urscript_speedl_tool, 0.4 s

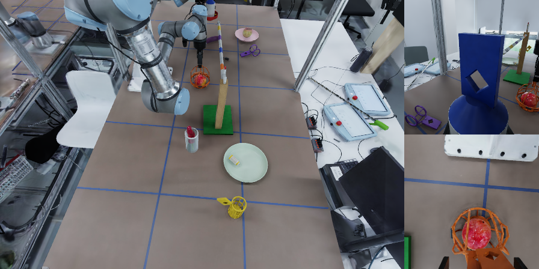R 1 819 1109, 0 100 -1, 0 1 100, 87. L 72 703 1560, 49 38 -78, -85 0 -53, 65. Camera 996, 1 82 57, 100 -2 0

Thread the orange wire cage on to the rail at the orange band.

speedl(in_tool([0.001, 0.001, 0.001, -0.01, 0.00, 0.01]), a=5) # right
rq_move(156) # right
speedl(in_tool([0.000, 0.000, 0.000, 0.00, 0.00, 0.00]), a=5) # left
rq_move(183) # left
